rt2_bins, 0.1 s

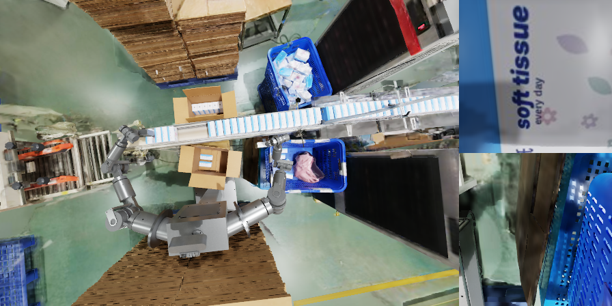R 425 -529 372, 2 2 -100, 0 -100 -2, 77. L 618 489 392, 0 0 -100, -1 -100 0, 57. Camera 336 -214 1592, 4 -1 -100, -10 -99 0

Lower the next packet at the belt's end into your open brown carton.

0 128 128 128 128 128 128 51 127 128 133 128 128 128 130
